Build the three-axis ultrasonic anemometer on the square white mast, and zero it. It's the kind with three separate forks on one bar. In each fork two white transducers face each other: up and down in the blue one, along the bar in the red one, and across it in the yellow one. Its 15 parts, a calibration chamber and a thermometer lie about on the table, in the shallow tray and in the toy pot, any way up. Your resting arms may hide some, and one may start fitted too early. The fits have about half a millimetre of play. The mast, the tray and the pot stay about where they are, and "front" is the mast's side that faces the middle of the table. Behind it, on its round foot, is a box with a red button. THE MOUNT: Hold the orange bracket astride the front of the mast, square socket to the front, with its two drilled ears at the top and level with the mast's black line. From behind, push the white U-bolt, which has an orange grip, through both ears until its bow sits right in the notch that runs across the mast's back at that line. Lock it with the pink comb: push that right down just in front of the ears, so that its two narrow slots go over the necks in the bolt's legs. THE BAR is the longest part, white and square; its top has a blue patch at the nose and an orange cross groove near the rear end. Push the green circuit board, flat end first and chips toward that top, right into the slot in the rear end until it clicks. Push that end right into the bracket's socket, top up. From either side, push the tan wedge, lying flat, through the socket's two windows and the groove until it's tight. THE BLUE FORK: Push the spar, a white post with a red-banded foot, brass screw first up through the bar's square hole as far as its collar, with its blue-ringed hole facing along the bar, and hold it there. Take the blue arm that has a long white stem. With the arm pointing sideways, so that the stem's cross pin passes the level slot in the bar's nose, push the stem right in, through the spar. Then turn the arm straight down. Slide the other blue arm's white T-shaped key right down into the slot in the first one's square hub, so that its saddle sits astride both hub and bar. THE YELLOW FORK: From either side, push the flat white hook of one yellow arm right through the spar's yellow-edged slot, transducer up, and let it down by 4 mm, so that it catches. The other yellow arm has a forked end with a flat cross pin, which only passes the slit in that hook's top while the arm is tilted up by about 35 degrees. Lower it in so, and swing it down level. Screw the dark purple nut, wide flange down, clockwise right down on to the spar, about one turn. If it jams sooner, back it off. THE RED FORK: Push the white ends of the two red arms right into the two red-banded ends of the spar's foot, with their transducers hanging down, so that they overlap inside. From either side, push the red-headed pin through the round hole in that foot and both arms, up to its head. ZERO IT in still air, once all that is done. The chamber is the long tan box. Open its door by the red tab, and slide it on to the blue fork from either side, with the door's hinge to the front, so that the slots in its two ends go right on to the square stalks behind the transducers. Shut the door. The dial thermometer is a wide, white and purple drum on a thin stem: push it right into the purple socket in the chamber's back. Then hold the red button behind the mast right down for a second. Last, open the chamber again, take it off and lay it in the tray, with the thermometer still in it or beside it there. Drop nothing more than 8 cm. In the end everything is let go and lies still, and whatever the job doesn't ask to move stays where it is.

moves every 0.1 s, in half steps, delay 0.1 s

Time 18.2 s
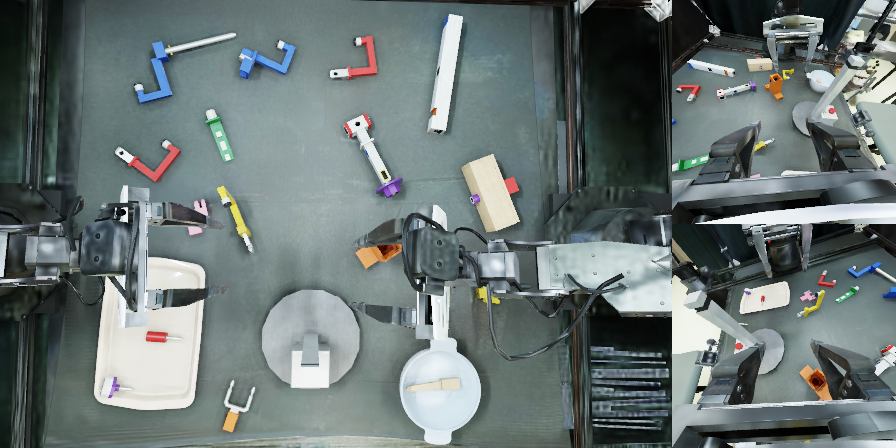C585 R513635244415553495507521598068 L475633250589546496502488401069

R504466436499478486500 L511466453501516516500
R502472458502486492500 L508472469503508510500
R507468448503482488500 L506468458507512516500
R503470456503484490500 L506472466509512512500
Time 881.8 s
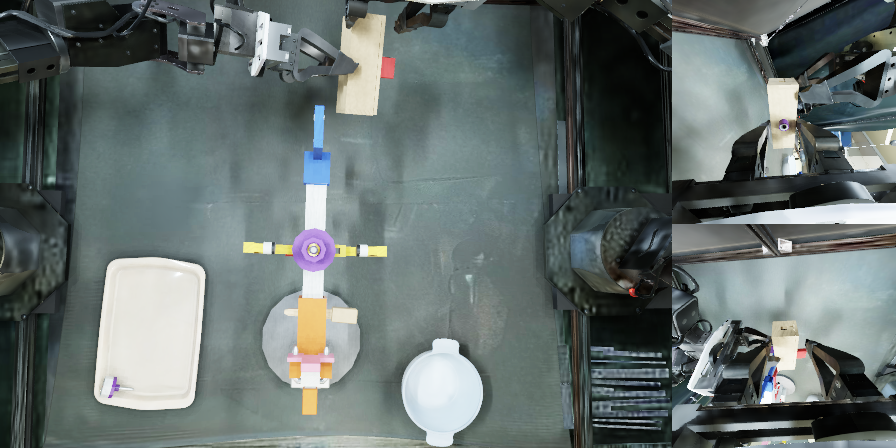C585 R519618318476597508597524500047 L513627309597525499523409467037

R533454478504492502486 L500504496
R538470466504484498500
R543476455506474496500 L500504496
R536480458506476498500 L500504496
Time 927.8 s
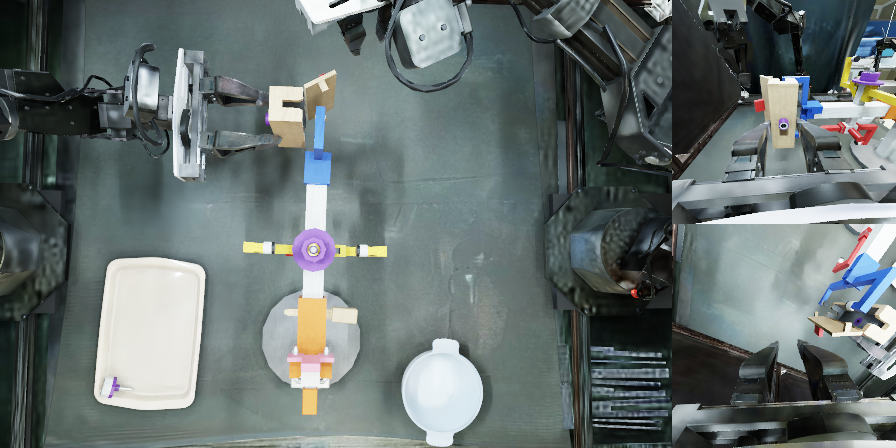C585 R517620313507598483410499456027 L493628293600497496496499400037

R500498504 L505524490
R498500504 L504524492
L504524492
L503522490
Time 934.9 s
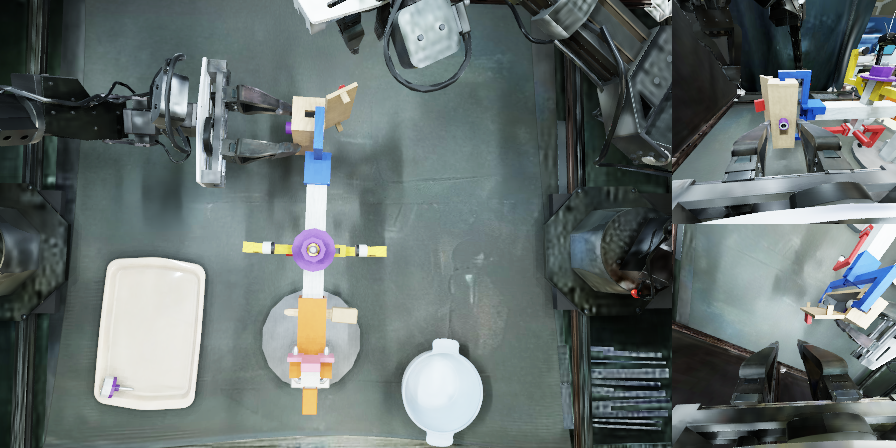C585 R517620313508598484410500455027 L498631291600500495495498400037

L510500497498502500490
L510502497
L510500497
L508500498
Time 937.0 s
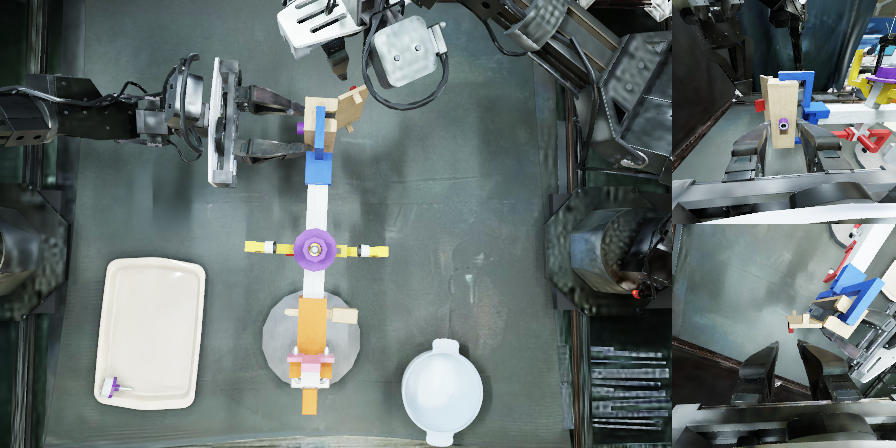C585 R513624307511596475410498456027 L501631291600499494494497400037

R505524478
R505512484
R503504486
R503504486
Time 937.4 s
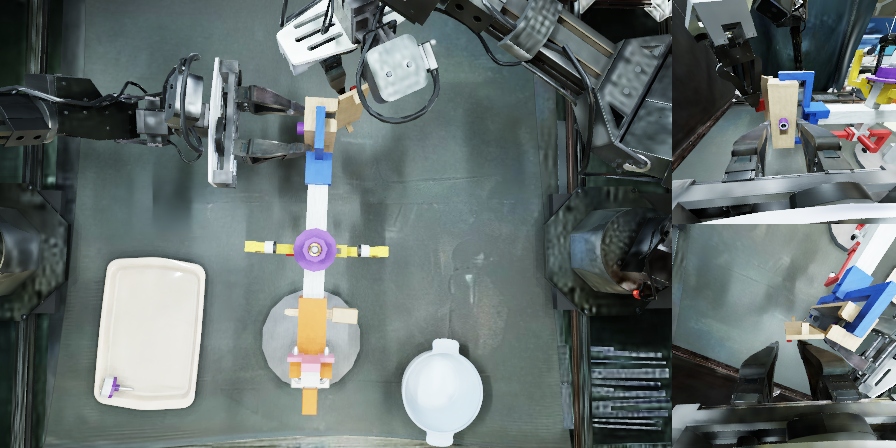C585 R514629304512596473410499456027 L501631291600499495494497400037

R503506488
R503506488
R503508488
R503504488
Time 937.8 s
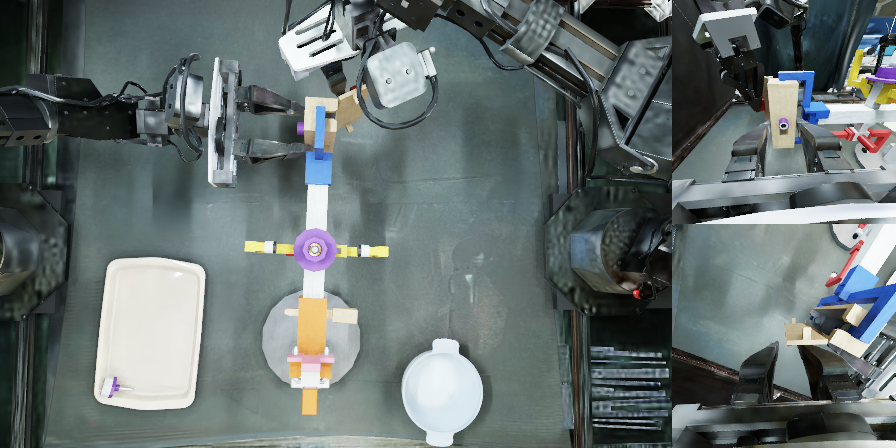C585 R514631304512596473410499457027 L501631291600499495494497400037

R501500490
R502496492
R502494492
R502498492
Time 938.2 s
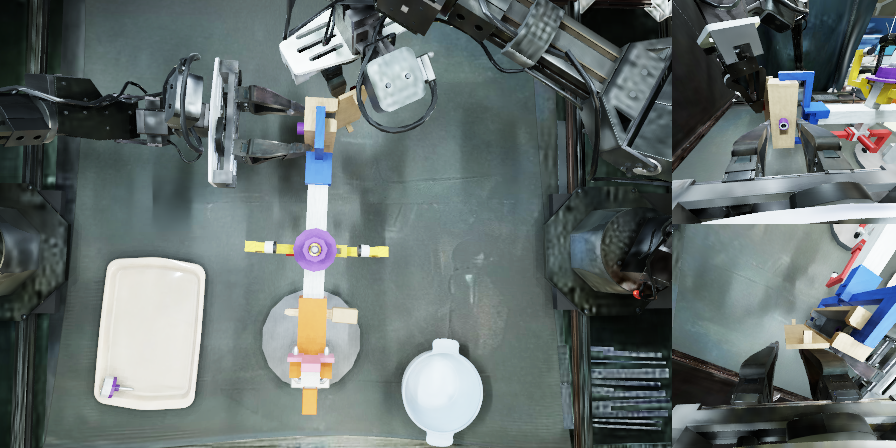C585 R514632303512596473410499457027 L501631291600499495494497400037

R502496492
R502494492
R502494492
R502494492
R502494492
R502494492
R502494492
R502494492
R502494492
R502494492
R502496492
R502498498
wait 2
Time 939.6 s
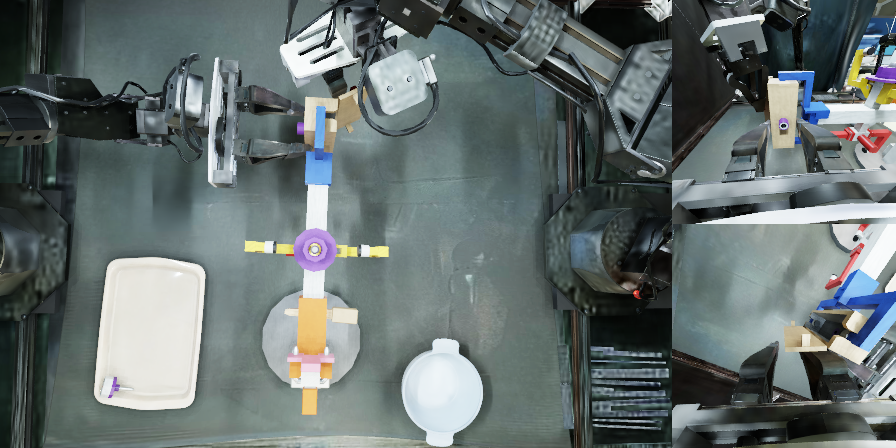C585 R514632302512596473410499456027 L501631291600499494494497400037

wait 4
R500500498500500502472
R500500500500500502472
R500500500500500500485
R500498502500500500493
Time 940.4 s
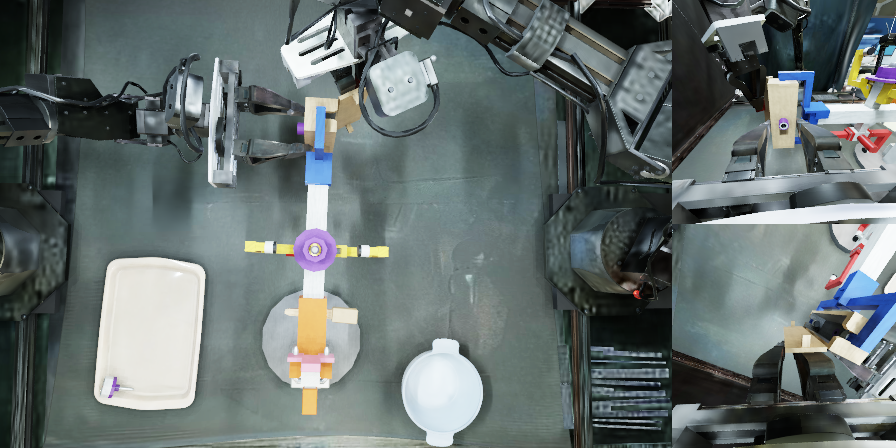C585 R514632302511596473410498456007 L501631291600499494494497400037

R500498502500500500493
R500498502500500500493
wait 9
R504500496500516500493
R506500494500532498493
R507500490500542500493
R507502488500544500493
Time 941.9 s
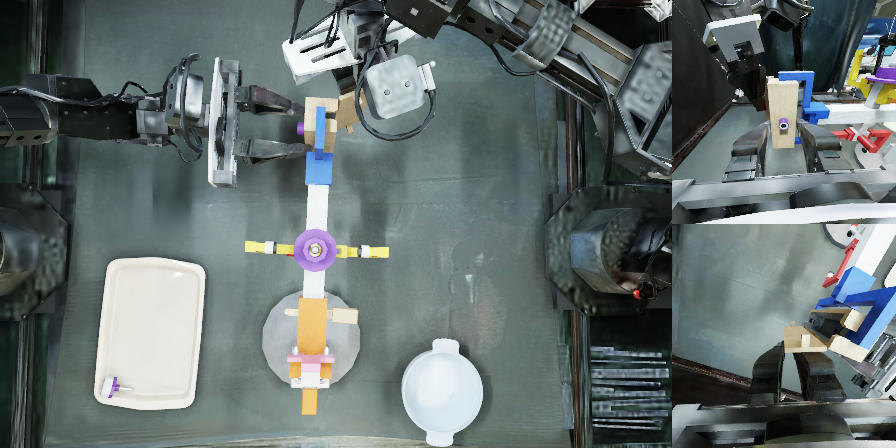C585 R515631302509596472406499466007 L502631291600499494494497400037

R507500488500546500493
R507500488500546500493
R505500486500546502493
R505500486500544502493
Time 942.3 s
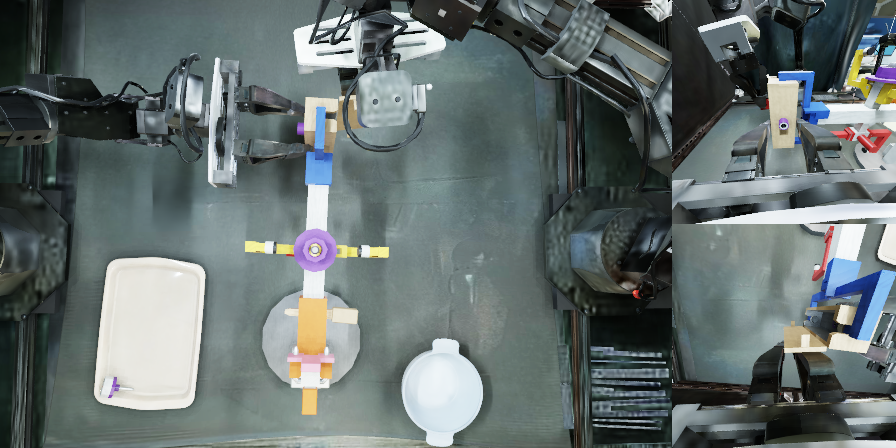C585 R516631300502596471400500493007 L502631291600499494494497400037

R503500486500544502493
R501500486500546500493
R501500486500546500493
R499500484500546500493
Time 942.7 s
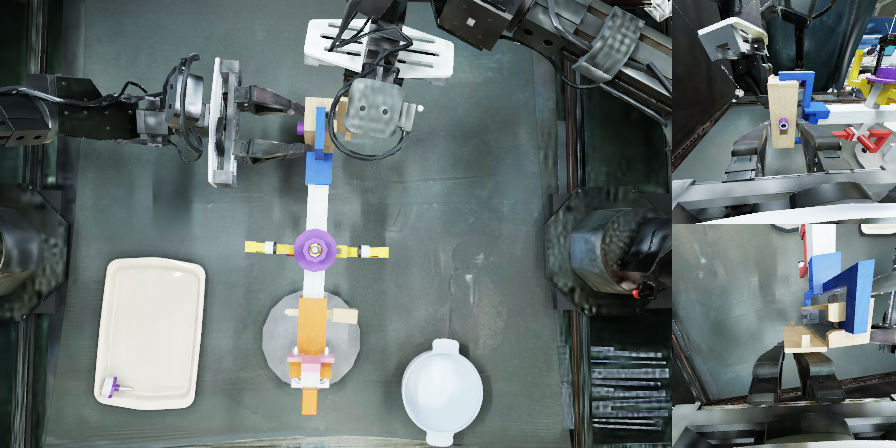C585 R517631298495596471402501520007 L502631291600499494494497400037

R499502484500546502493
R497502484500544502493
R497502486500544502493
R495500486500546502493
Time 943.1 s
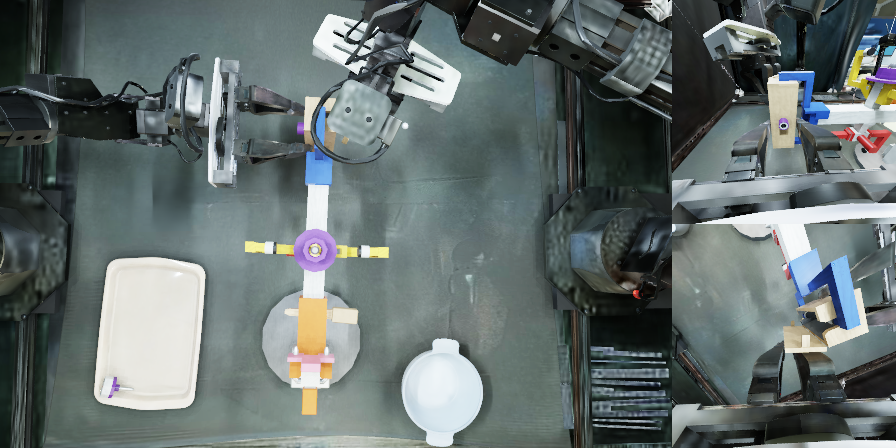C585 R517631295488596474411501546007 L502631291600499494494497400037

R495500484500546500493
R493500484500544500493
R493500486500544502493
R493502486500544502493
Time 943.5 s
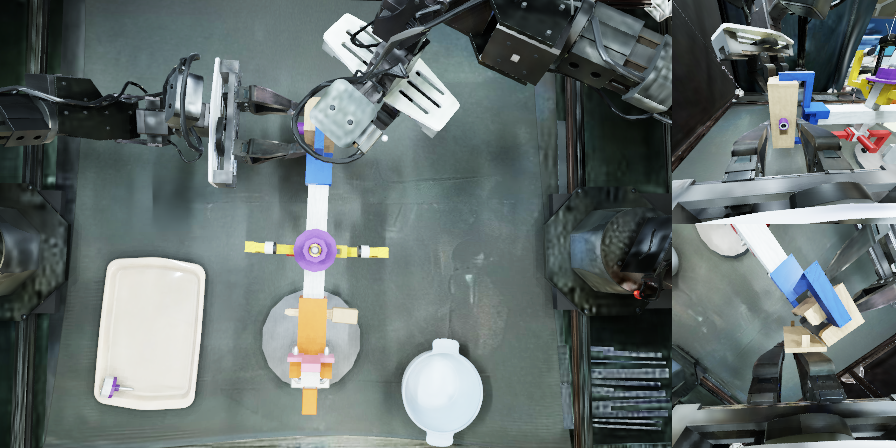C585 R517631293482596478427502568007 L502631291600499494494497400037

R491502486500546502493
R489500489502546502493
R489500489502544500493
R489502491502544500493
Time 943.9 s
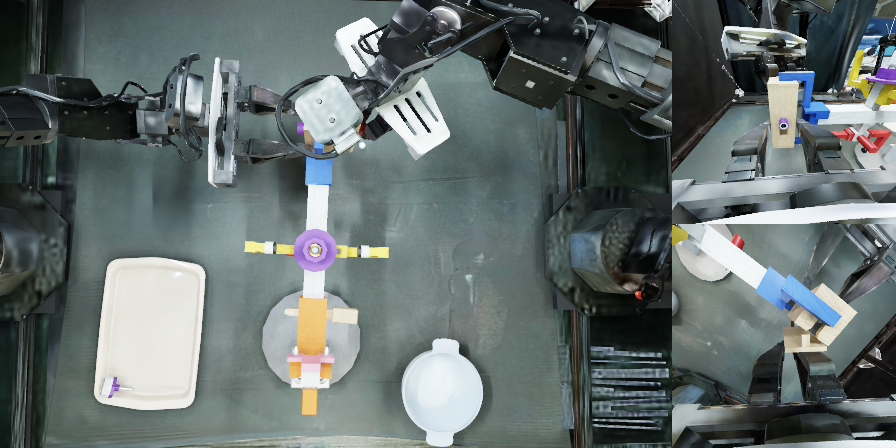C585 R516631291477596483448502586007 L502631291600499494494497400037

R487502491502544502493
R487502491502544502493
R485502491502544502493
R486500495502544502493
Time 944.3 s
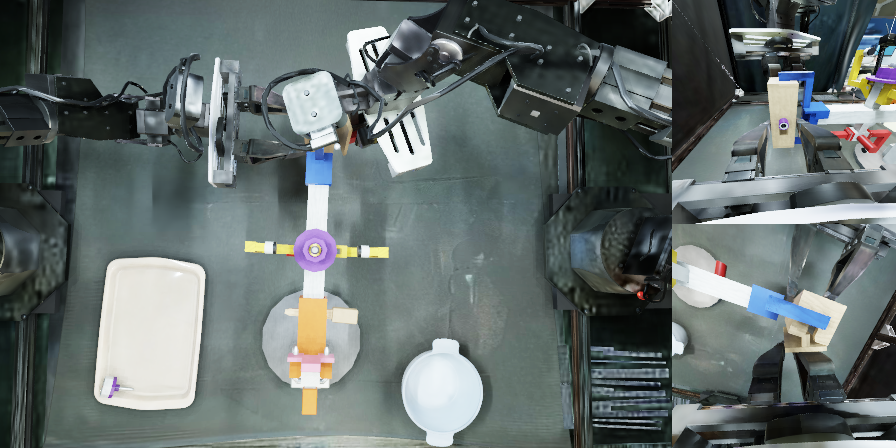C585 R515631289474596490474503596007 L502631291600499494494497400037

R486500495502544502493
R486500495502544502493
R484502497502544502493
R484500497502542502493
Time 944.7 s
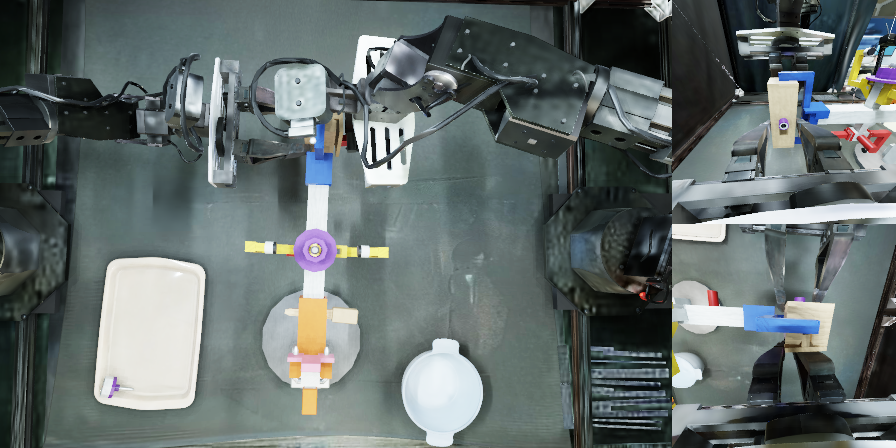C585 R513631288474596498501503600007 L502631291600499494494497400037

R488500499502526502493
R490500501502512502493
R490500501500506504493
R490500501500506504493
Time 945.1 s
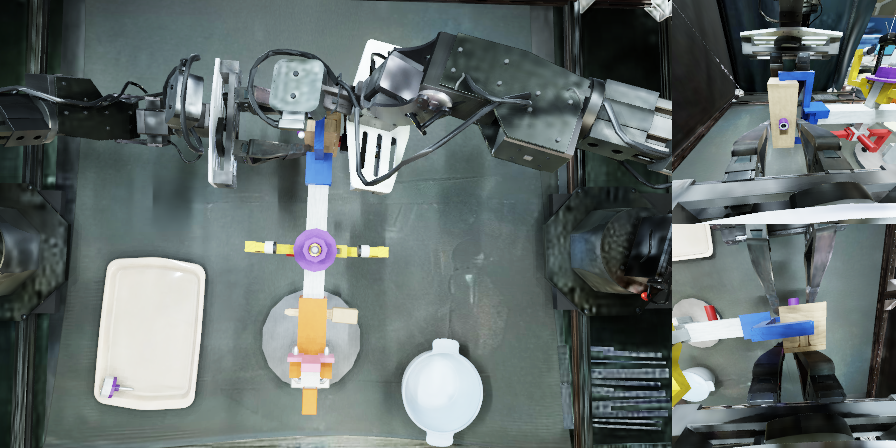C585 R512631287474597502514502599007 L502631291600500494494498400037

R490500501500504504493
R490500501
R490500501
R490498501
R490498501500504504493
R492500500
R492500498
R490498501
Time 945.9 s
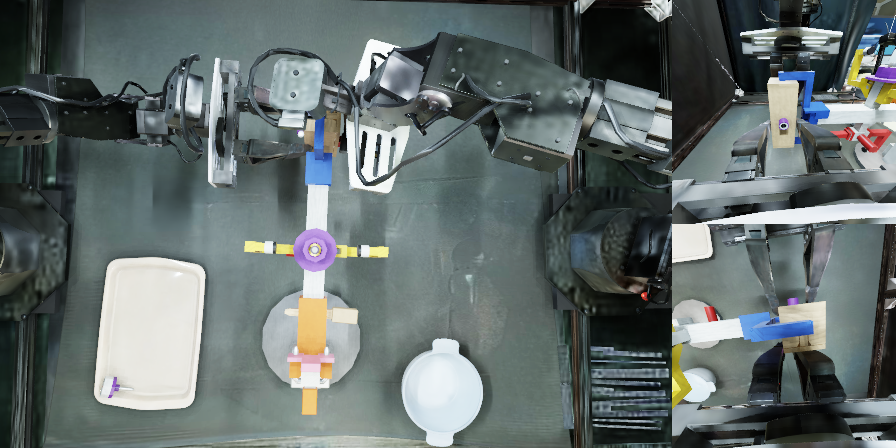C585 R512631287474597502515502599007 L501631291600499494494498400037

R490498501
R492500500
R496500500
R500502498500500500493
R500502498500500500521 L500500500500500498520
R500500500500500500521 L500500500500500498520
R500500500500498500516 L500500500502500498517
L500500504
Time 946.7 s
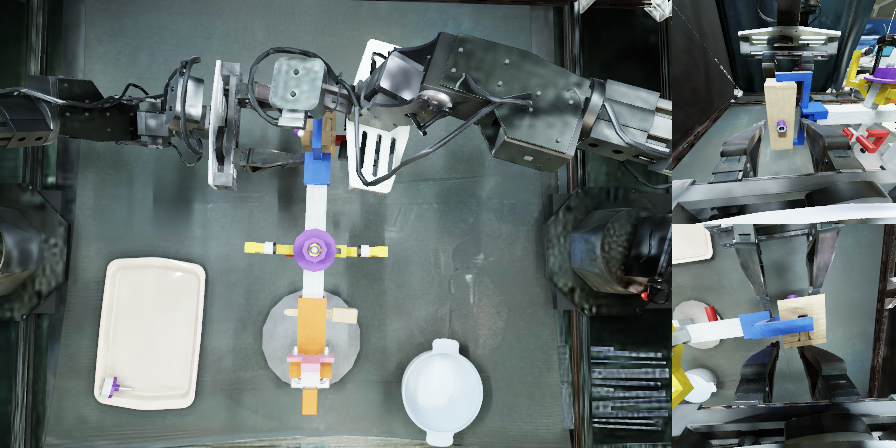C585 R512631287474597502516502599026 L502631290600499494494497400054

L498498506
L498498506
L498498506
L498498506
L498498506
L498498508
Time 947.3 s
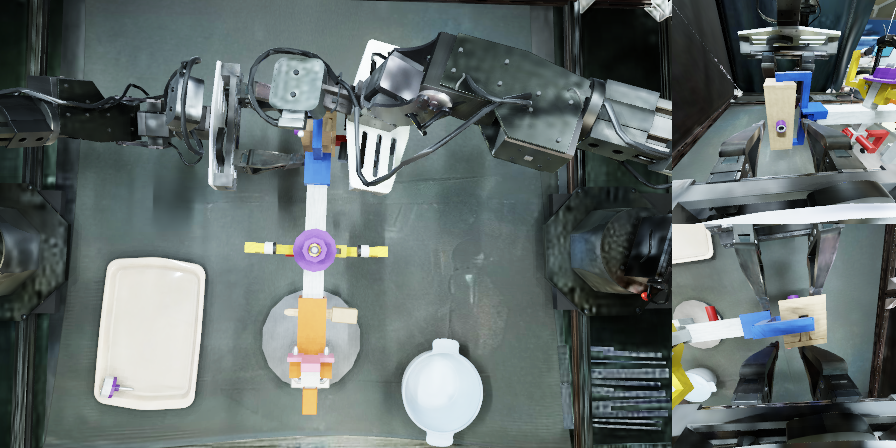C585 R512631287474597502515502599027 L502631290600499494494497400055

L498498506
L498500506
L498500506
L498500506
L498500506
L498500506
L498498506
L498500508
L498500508
L498500506
L498498506
L498500508
R504482500 L481498509
R508464500 L462500508
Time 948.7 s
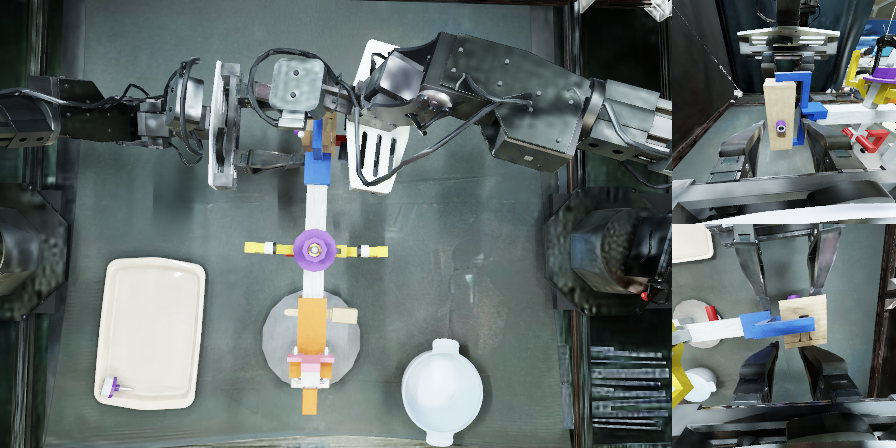C585 R512631287474597502515502599027 L501631290600499493493497400055

R510440499500498498500 L444498505498496502500
R512428501502494496500 L436490504498492500500
R512424503501486490500 L447498477496492508500
R510422505503478484500 L463508452495492516500
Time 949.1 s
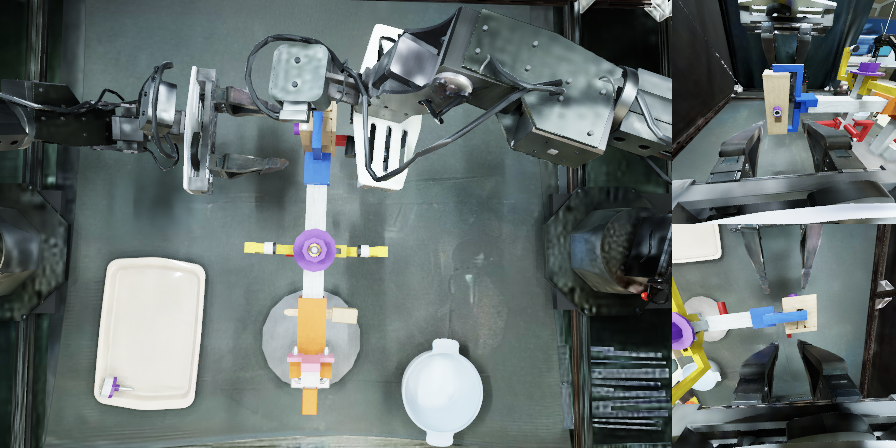C585 R513621287476597501512502599027 L493633288600502495495494400055

R506442506501482484500 L477510451495494516500
R508476506501482482500 L487516441497500518500
R508496506499480480500 L490522438497502522500
R508502504499480480500 L492526432498504526500
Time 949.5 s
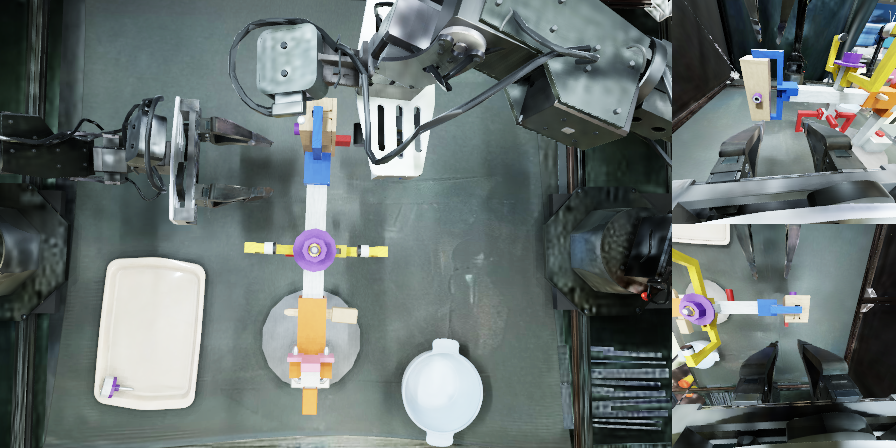C585 R515611287484599500499500600027 L489637279599513496497491400055

R508518504499484482500 L490526428498506528500
R508530504499486484500 L484528431498504528500
R506536502499488486500 L484526435500504526500
R504528500499492490500 L480528433500506526500
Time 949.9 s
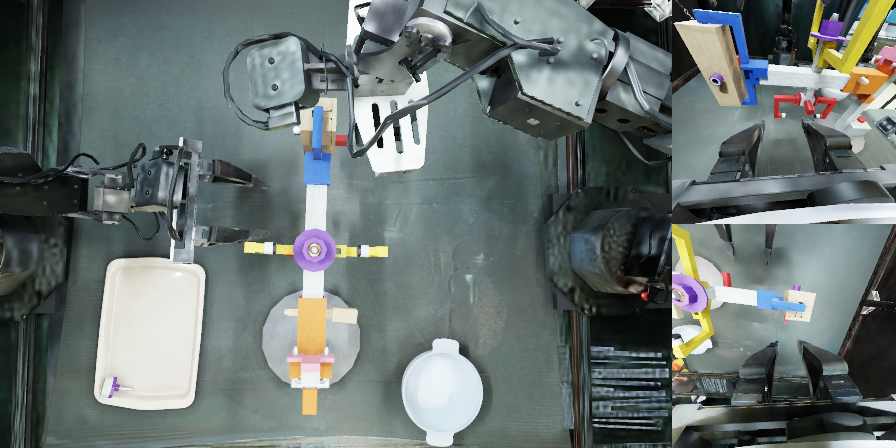C585 R516613288493600499489500599027 L487642265595530492495489401055

R502518498500498494500 L476526435500506528500
R502512496 L475524441500506526500
R502514496 L470524440500506526500
R502514496 L466524438502506528500
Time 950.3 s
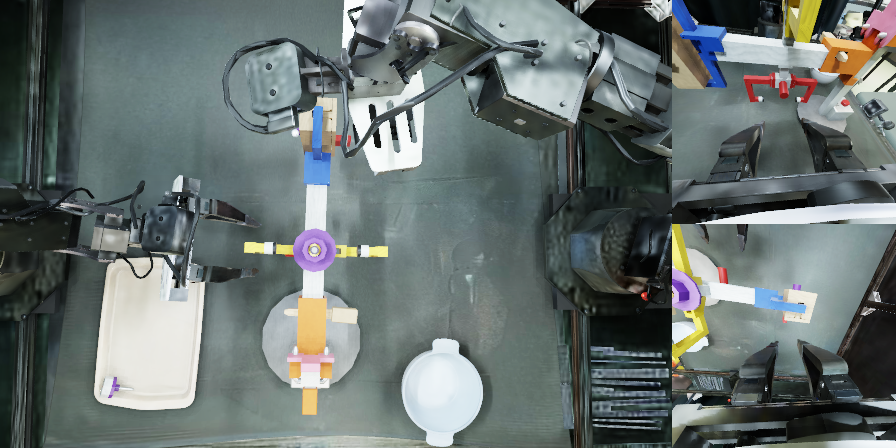C585 R516614289495600499487500599027 L482647253588545487492488401055

R504514494 L467522444502506526500
R504514494 L463520442502506526500
R504512496 L459520444502506528500
R504512496 L461516448504508526500
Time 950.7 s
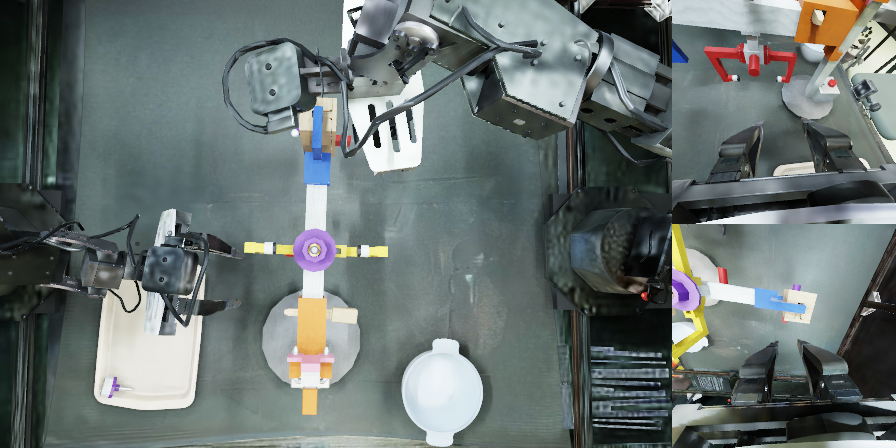C585 R516614289495600499487500599027 L475652242579560484490487401055

R504512494 L459512450505508524500
R502512496 L457508450508508526500
R502512496 L461506454505506522500
R504512496 L457504454509506521500
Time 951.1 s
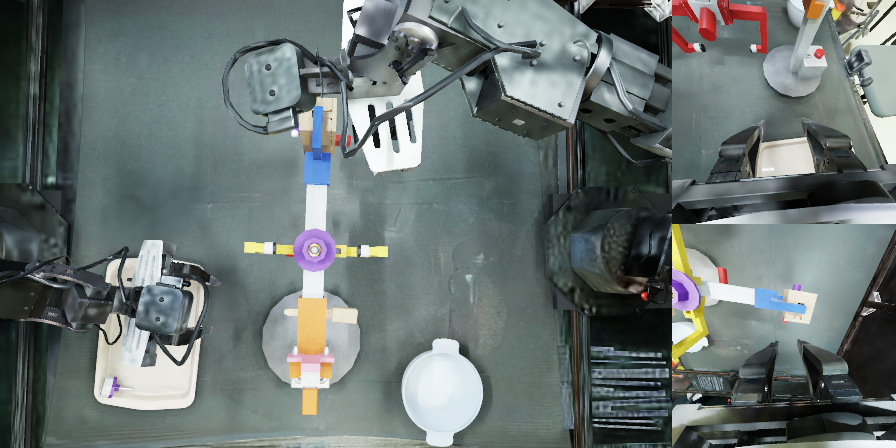C585 R516614289495600499487500599027 L466656233566573482486488402055

R504510496 L449502457513506523500
R504510496 L458498462513508519500
R504508496 L454496465513508521500
R504508496 L448494465511504523500
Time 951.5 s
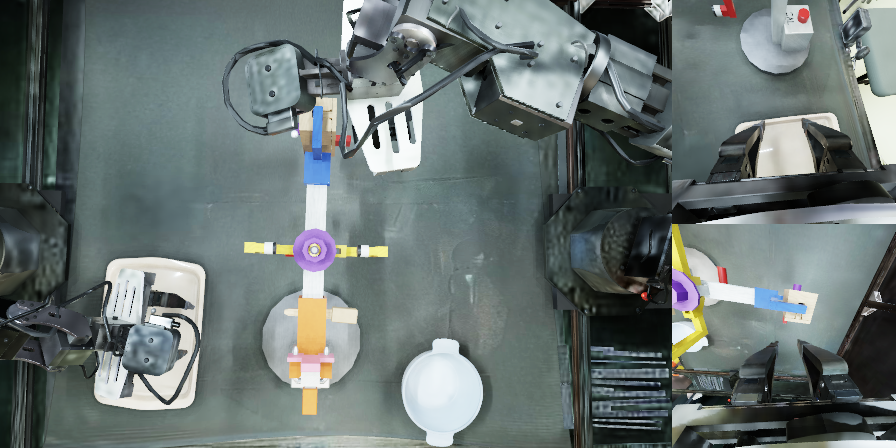C585 R516615289495600499487500599027 L455658225553583485484492402055

R502508496 L450494467511506521500
R502508496 L446492465511506521500
R502508496 L442492465513506523500
R504508496 L446490467511506521500
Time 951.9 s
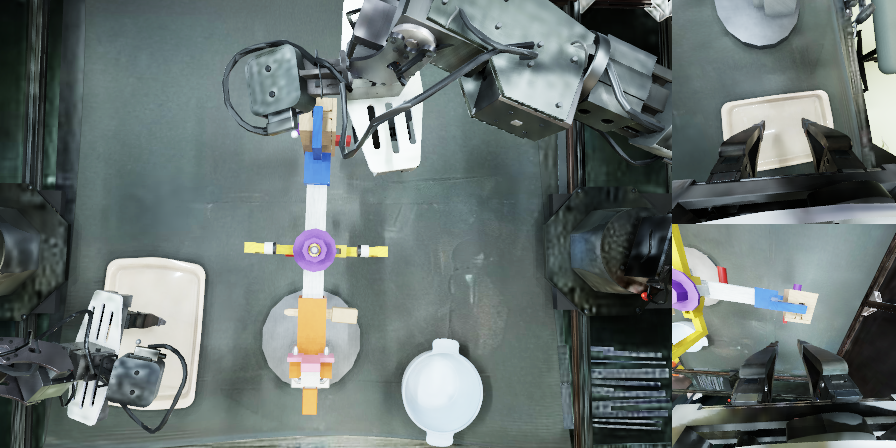C585 R516615289495600499487500599027 L444659220539591490481497402055

R504508498 L444488467511508521500
R502508496 L442488467511508523500
R502506496 L446488467511508521500
R502508496 L454490469511506519500
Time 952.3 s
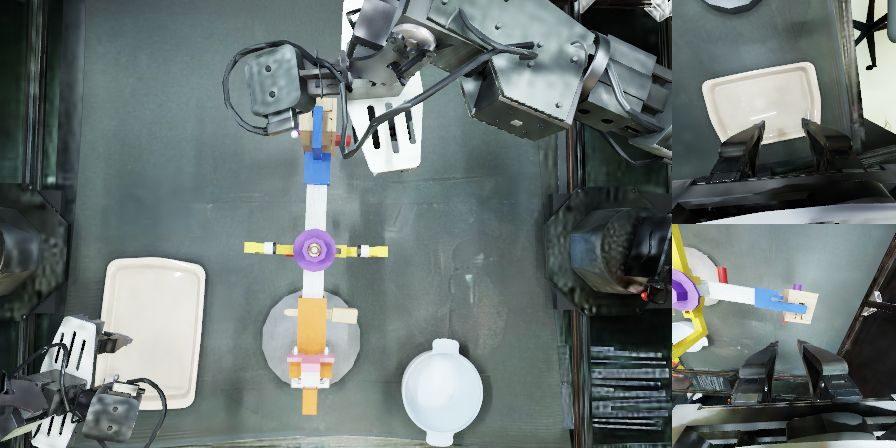C585 R516615289495600499487500599027 L433658214525597494475501403055

R502508498 L464490472509504516500
R502508496 L470492474507502514500
R502508496 L479494477505502512500
R502506496 L487494483502502508500
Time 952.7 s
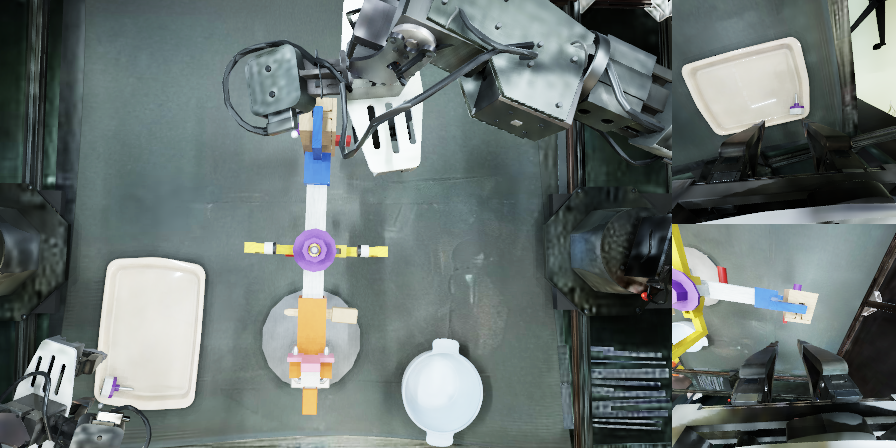C585 R516615289495600499487500599027 L425657210515599498471503404055

R502506496 L493494482500500506500
R502508496 L497496482500500506500
R504508496 L499496480
R502508496 L501496482500502504500
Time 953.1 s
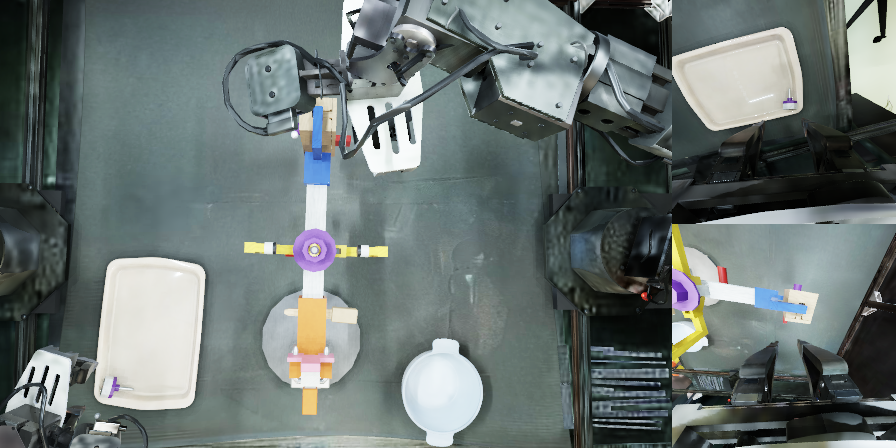C585 R516615289495600499487500599027 L423656208511599499471502404055

R502508498 L499496480500502506500
R502508496 L499496484
R502508496 L503496488
R502508498 L506496494
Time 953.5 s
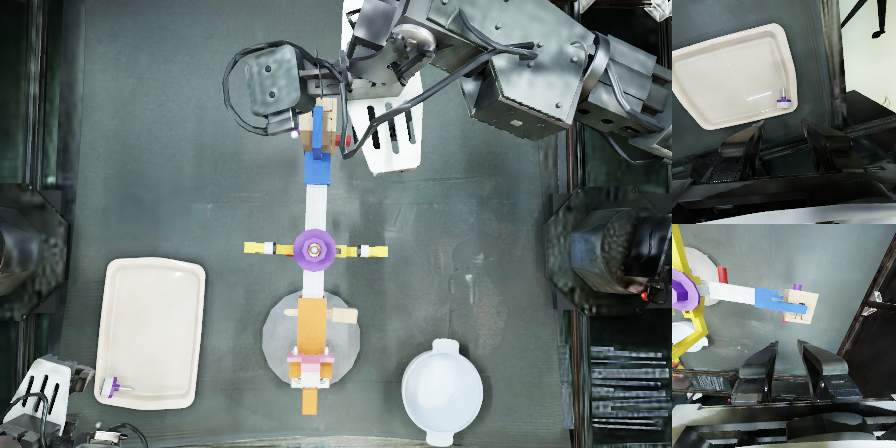C585 R516615289495600499487500599027 L421656205508600498471501404055

R502508496 L506496496
R504508496 L506496496
R502508496 L506496498
R502508496 L508496496
R502506498 L508496496
R502506496 L508496496
R502508498 L506496498
R502508498 L508496498
R502508496 L508496498
R502508496 L508496496
R502508496 L506496498
R502506496 L508496496
R504506498 L508496496
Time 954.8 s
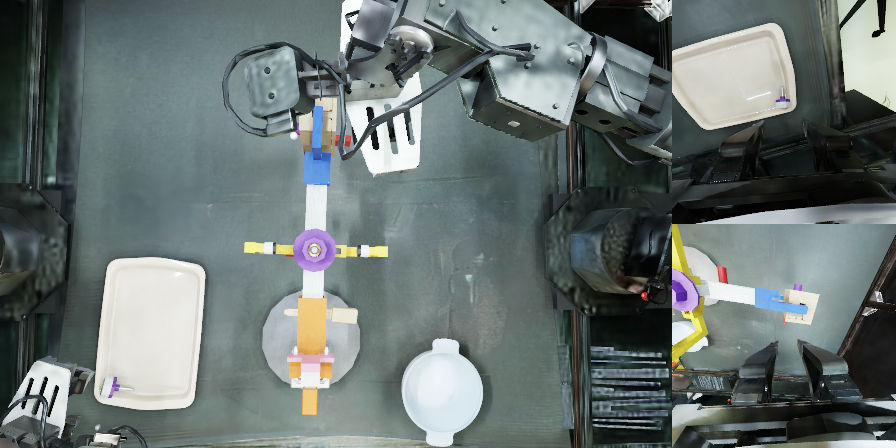C585 R516615289496600499487500599027 L421656205508600498470501404055

R502504498 L506496498
R502504498 L508496496
L506496498
R502504498 L508496496
L506496498
L508496496
L508496496
L506496498
L506496498
L508496496
L508508496
L512516493498500500500
L514524495
L514530499498498502500
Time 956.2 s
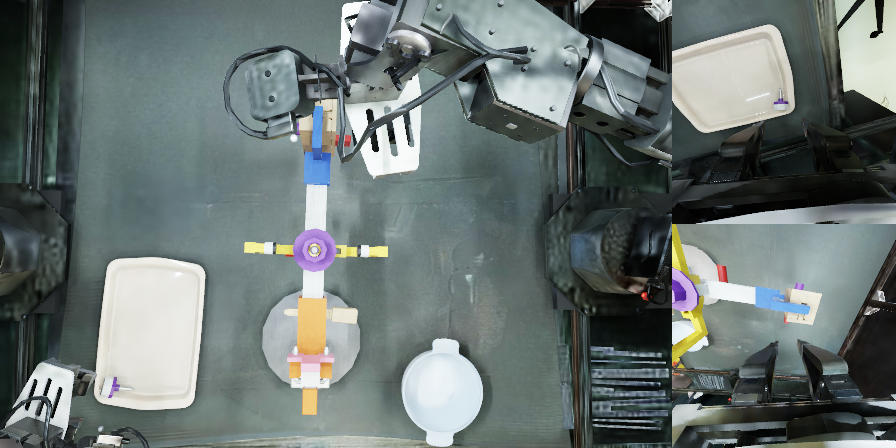C585 R516616288496600499487501599027 L422658203508600497470500405055

L512532503
L512528503498498502500
L510524505
L508520506
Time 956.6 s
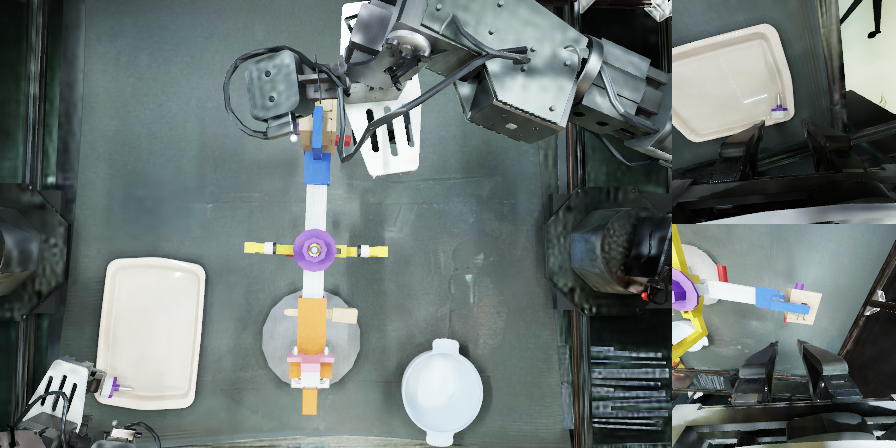C585 R516616288497600499487501599027 L423662203507600495470498405055

L506520506
L506516506
L506516506
L506516506
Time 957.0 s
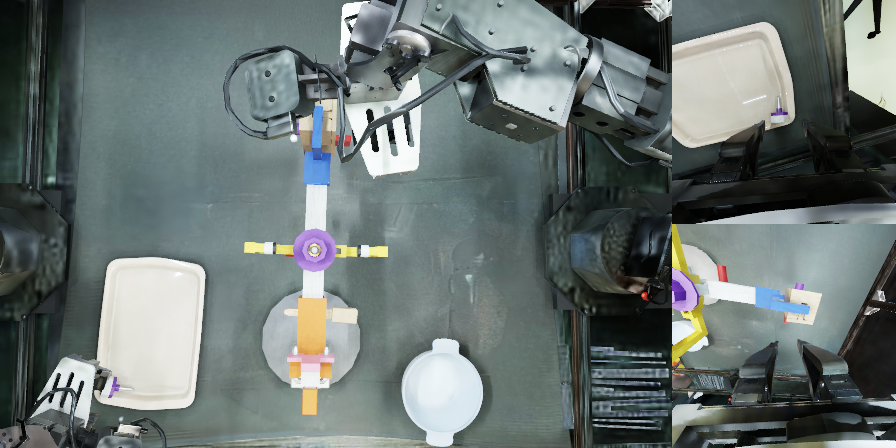C585 R516616288497600499487501599027 L423665202507600495470497405055

L506516506
L506510506
L506506508
L506504508
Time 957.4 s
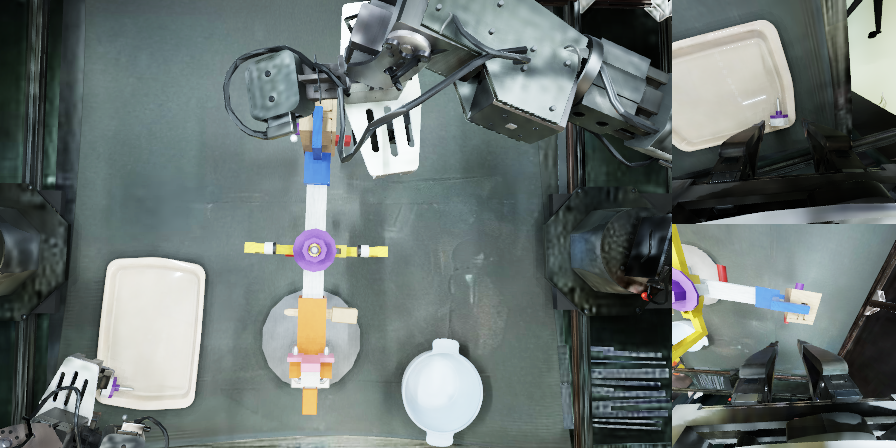C585 R516616288497600499487501599027 L423667202507600495470497405055

L504502508
L506502508
L504502508
L504502508
L506502508
L506502508
L504504508
L504502506
L504502506
L506502506
L506502506
L504502508
L504502508
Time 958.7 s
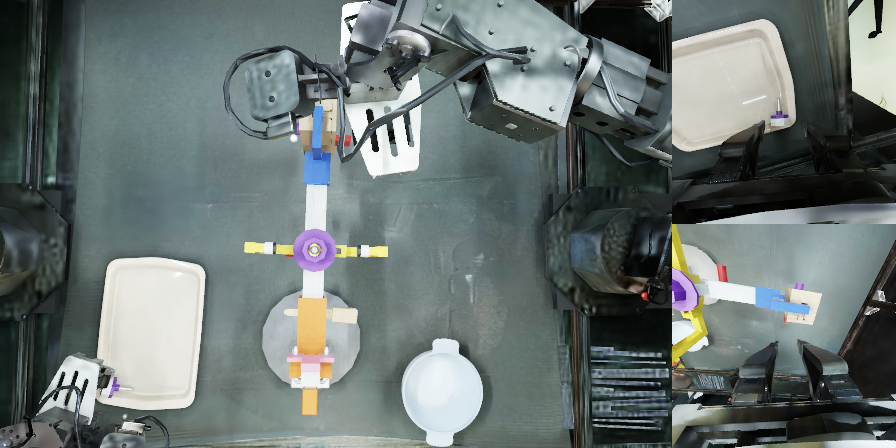C585 R516616288497600499487501599027 L423667202507600495470497405055

L504502508
L506502508
L506500506
L504502506
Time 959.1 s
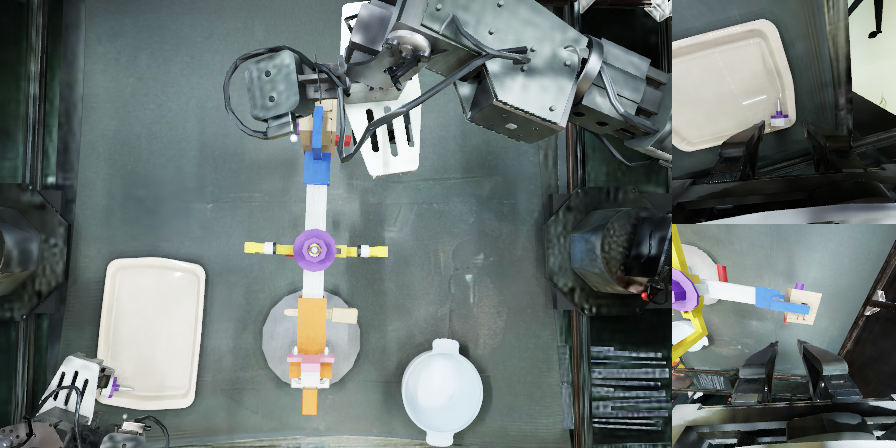C585 R516616288497600499487501599027 L423667202507600495470497405055

L504502506
L504502508
L506502508
L504502506
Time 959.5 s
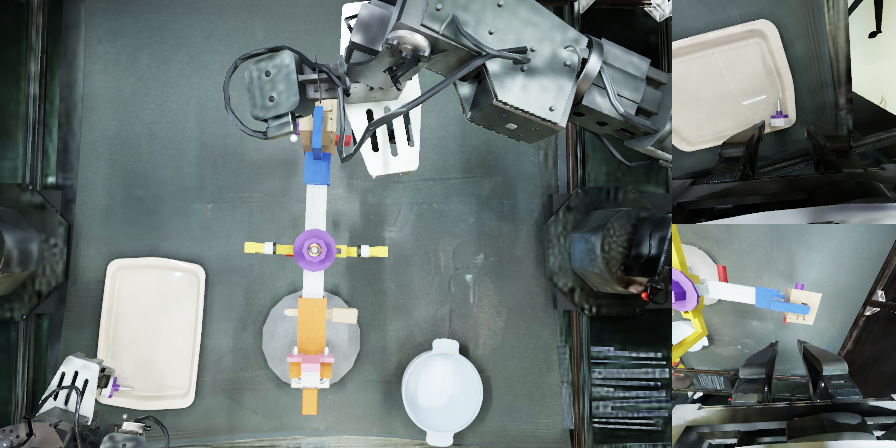C585 R516616288497600499487501599027 L423667202507600495470497405055

L504502506
L506502506
L506502508
L506502508
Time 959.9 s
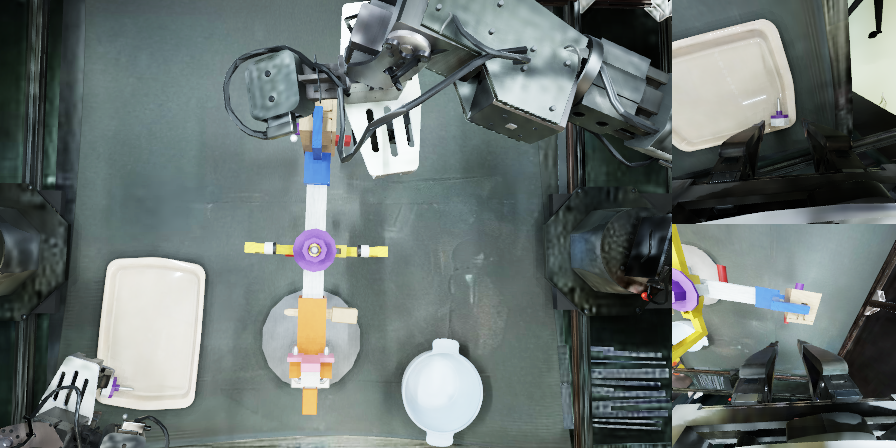C585 R516616288497600499487501599027 L423667202507600495470497405055

L504502508
L506502508
L511502509500498500500
L509504510
L508502508
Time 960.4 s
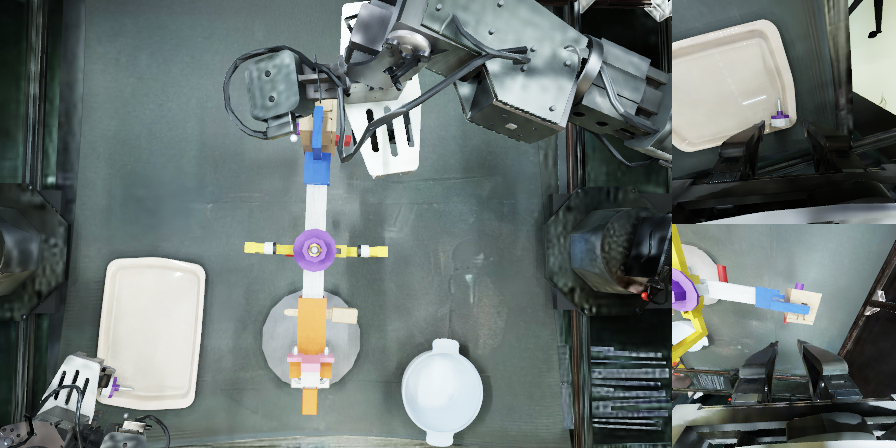C585 R516616288497600499487501599027 L424667203507600494470497405055

L506502506
L504502508
L504502508
L504502508
L504502506
L504502506
L506500506
L506502508
L504502508
L506500506
L506500506
L506500506
L504502506
L506500506
L504500506500498500460
L506500506500500500460
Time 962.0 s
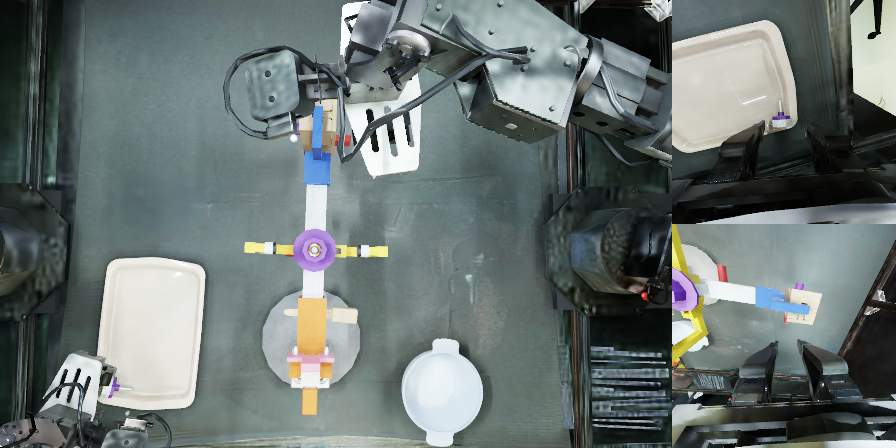C585 R516616288497600499487501599027 L424667203507600494470496405049

L504500506502498500460
L506500506502498500474
L506500504500498500474
L506500506500500500474
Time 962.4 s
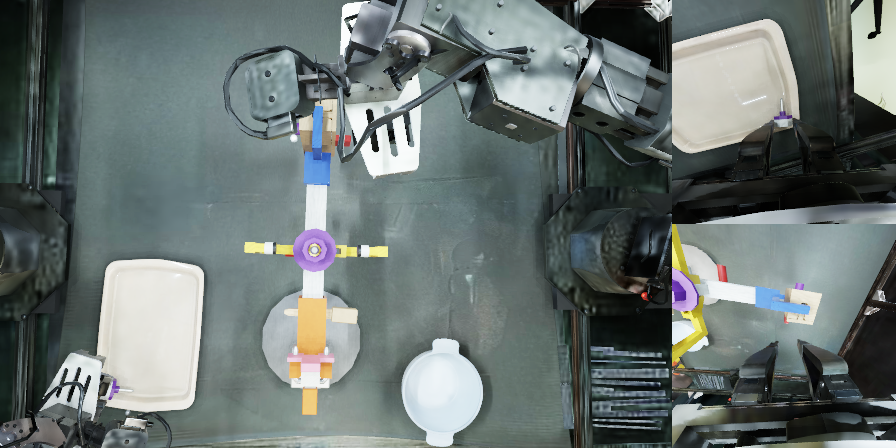C585 R516616288497600499487501599027 L424667203507600494470496405027

L504500506
L506500506
L506500506
L506498506
